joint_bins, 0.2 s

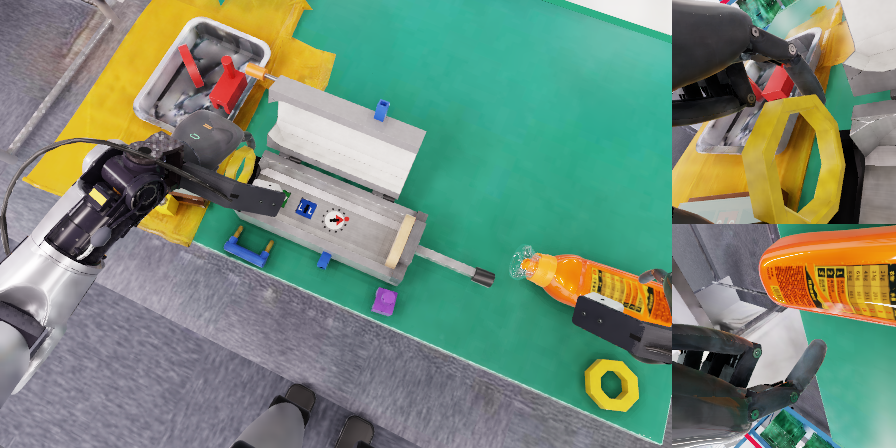R joints -32 -32 29 -95 47 55 16, 445 -298 135, 1 -14 -99, 100 9 0, 92, tips 45 74 148, 59 160 151, 32 95 72, 10 104 72, -13 111 70. L joints -7 31 -7 -100 -52 -44 9, 389 358 85, 3 1 -100, -100 -4 -3, 73, tips 47 -105 136, 49 -163 153, 18 -97 70, -3 -104 71, -18 -108 68. Camera 203 77 759, 25 12 -96, 45 -89 0

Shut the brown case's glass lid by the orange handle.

128 128 128 128 128 128 128 252 128 128 128 128 128 128 128 128 128 128 128 128 128 128 128 128 128 127 131 127 131 127 176 128 128 128 128 128 128 128 128 128 128 128 128 128 128 128
